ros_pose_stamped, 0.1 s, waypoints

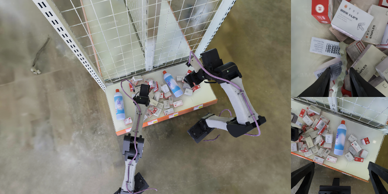R 274 -349 316, 45 1 -89, 1 -100 -1, 90. L 408 -86 49, 36 -10 -93, -31 -95 -2, 30. Camera 145 73 1075, 23 -18 -95, -62 -79 0
right_pose: {position: {x: 0.2742, y: -0.3490, z: 0.3155}, orientation: {x: -0.973, y: -0.004, z: -0.232, w: 0.005}}
right_gripper: {position: 0.0896}
left_pose: {position: {x: 0.4084, y: -0.0857, z: 0.0488}, orientation: {x: 0.969, y: -0.158, z: 0.188, w: 0.020}}
left_gripper: {position: 0.0302}

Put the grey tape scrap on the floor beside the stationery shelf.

left_pose: {position: {x: 0.4089, y: -0.0867, z: 0.0517}, orientation: {x: 0.971, y: -0.151, z: 0.182, w: 0.024}}
left_gripper: {position: 0.0304}
